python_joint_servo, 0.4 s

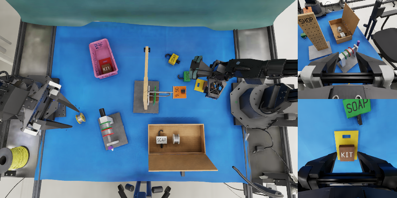R joints -22 -12 59 3 38 -10, 77 -275 29, 0 3 -100, 97 -26 0, 50. L joints -19 -57 62 -4 16 3, -94 213 248, -31 -84 -44, -94 35 1, 43. Camera -132 -15 771, 19 0 -98, 2 -100 1
right.servo_j([-0.389, -0.209, 1.038, 0.052, 0.669, -0.169])
right.gripper.move(0.050)
left.servo_j([-0.329, -0.991, 1.087, -0.068, 0.272, 0.060])
left.gripper.move(0.043)

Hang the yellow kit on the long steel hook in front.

right.servo_j([-0.383, -0.174, 1.065, 0.060, 0.623, -0.176])
